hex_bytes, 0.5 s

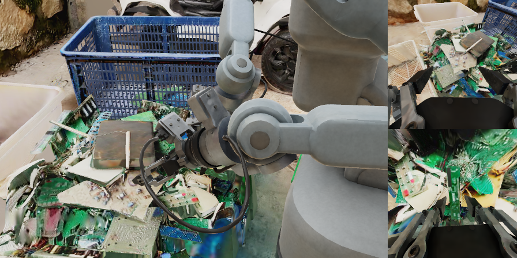R 23 719 949, -26 97 0, 0 0 100, 47. L -83 505 664, -61 61 50, 61 -4 79, 101. Camera 859, 0 53 85, 100 0 0

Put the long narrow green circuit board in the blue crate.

7F980D8227F77F87F1FFF800800800800800800000
